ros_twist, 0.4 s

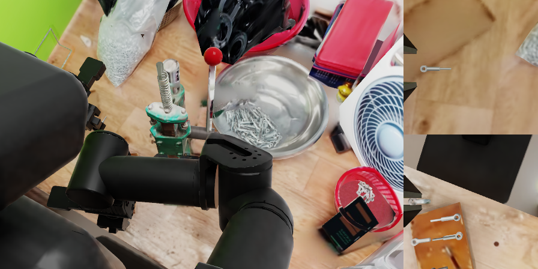R 157 56 42, 4 2 -100, 94 33 4, 9. L 330 266 37, 13 1 -99, 8 -100 0, 36. Camera 58 -206 947, 38 20 -90, 46 -89 0

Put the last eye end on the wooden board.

right_twist: {linear: {x: 0.059, y: 0.004, z: 0.003}, angular: {x: -0.04, y: 0.04, z: 0.19}}
right_gripper: {position: 0.000}
left_twist: {linear: {x: 0.000, y: 0.000, z: 0.000}, angular: {x: 0.00, y: 0.00, z: 0.00}}
left_gripper: {position: 0.036}
